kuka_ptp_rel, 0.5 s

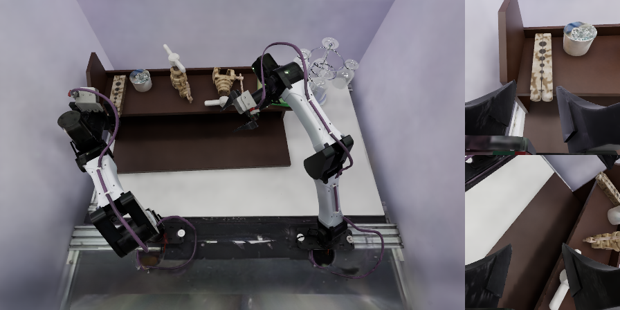R joints 32 125 140 -88 -62 -103, 311 52 296, -36 82 -44, 68 56 47, 74. L joints 37 67 46 14 31 6, 355 474 277, 99 11 -12, 10 -99 -5, 58. Camera -167 39 971, 46 0 -89, 3 -100 2

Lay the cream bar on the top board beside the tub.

L: PTP_REL {A1 1.71, A2 -2.82, A3 -0.89, A4 -1.97, A5 1.64, A6 0.65}
L: GRIP(57.9)
